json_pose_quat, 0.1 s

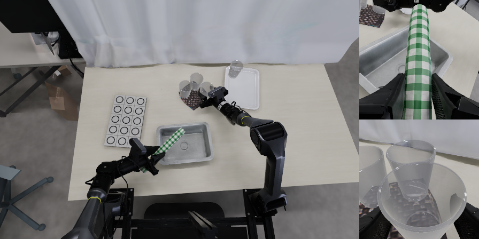R 528 -96 61, 79 48 -38, 52 -86 -2, 64. L 186 126 174, 44 -77 -47, -72 -61 33, 32. Camera 11 59 981, 36 -2 -93, 0 -100 2
{"right": {"position": [0.528, -0.096, 0.061], "rotation": [0.156, -0.801, -0.219, -0.534], "gripper": 0.064}, "left": {"position": [0.186, 0.126, 0.174], "rotation": [0.338, 0.808, -0.283, 0.390], "gripper": 0.032}}

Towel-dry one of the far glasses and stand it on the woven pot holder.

{"right": {"position": [0.533, -0.093, 0.056], "rotation": [0.156, -0.802, -0.216, -0.534], "gripper": 0.023}, "left": {"rotation": [0.339, 0.807, -0.284, 0.390], "gripper": 0.000}}
